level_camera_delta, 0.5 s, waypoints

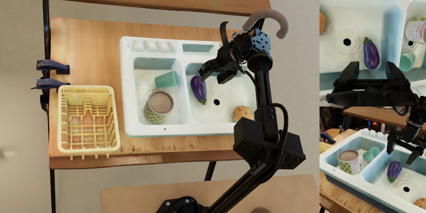R 302 649 380, -22 97 -7, -97 -22 -12, 49. Camera 757, 23 89 39, 97 -25 0

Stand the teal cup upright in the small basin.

R466484499488582500501
